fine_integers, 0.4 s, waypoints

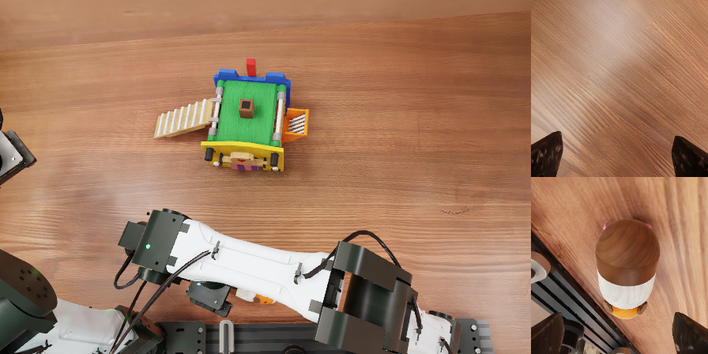R 98 86 87, -15 -25 -96, 91 -40 -4, 68. L 293 485 152, 20 16 -97, 64 -77 0, 72. Camera 50 10 786, 33 3 -94, -1 -100 -4
9829,8649,8701,24968,16353,-4088,6820,29299,48534,15193,-28524,-10275,-3756,7198

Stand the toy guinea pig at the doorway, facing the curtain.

9995,7977,7213,24553,15941,-4327,6780,29301,48528,15194,-28529,-10268,-3757,7178
